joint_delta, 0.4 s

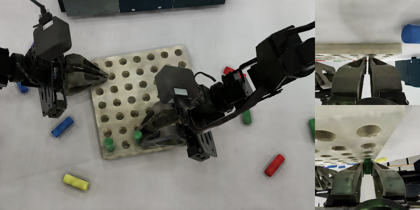R joints 24 37 33 89 53 -153, 252 27 31, -20 80 -57, -98 -18 8, 12. L joints -1 39 34 -92 55 160, 361 106 27, 17 -82 -55, 98 20 0, 2. Camera -1 5 702, 42 0 -91, 0 -100 0

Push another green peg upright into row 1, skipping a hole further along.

R500502499497499505519 L493508506500483497501
